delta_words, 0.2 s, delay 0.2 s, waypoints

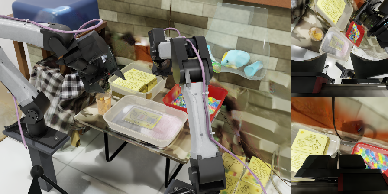R 87 640 1127, 19 64 74, 97 -2 -24, 0. L -107 541 903, 47 63 61, 80 -60 0, 86. Camera 721, 1 55 83, 100 -1 0

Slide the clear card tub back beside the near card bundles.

R left 18 down 15 away 7 tipnear 1 ccw 2 tipleft 1 L right 0 tipaway 0 open 1
